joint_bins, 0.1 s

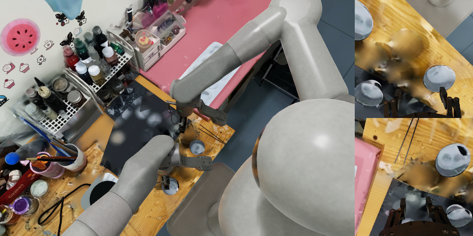R joints 103 33 -120 -106 -21 -44 54, 349 -103 41, 0 0 -100, -48 88 0, 36. L joints -102 30 118 -120 -18 36 -59, 280 79 37, 0 0 -100, -71 71 0, 69. Camera 144 181 939, 25 -30 -92, -77 -64 0

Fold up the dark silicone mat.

124 124 128 149 135 128 129 123 131 118 126 145 127 121 125 255
